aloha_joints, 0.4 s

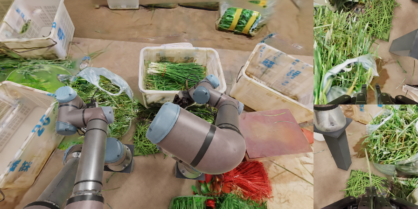R joints 63 -100 137 -98 -64 38, 298 -80 486, -20 58 -79, 95 32 0, 5. L joints 104 -129 148 -109 -91 -96, 166 387 498, 0 0 -100, -93 -36 0, 17. Camera -140 -5 1378, 46 2 -89, 9 -100 2
[1.811, -2.245, 2.580, -1.903, -1.581, -1.682, 0.19, 1.104, -1.743, 2.394, -1.709, -1.116, 0.669, 0.06]

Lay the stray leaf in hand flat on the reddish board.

[2.340, -1.885, 2.727, -2.405, -1.578, -0.951, 0.19, 0.610, -1.621, 2.354, -1.661, -1.355, 0.282, 0.00]
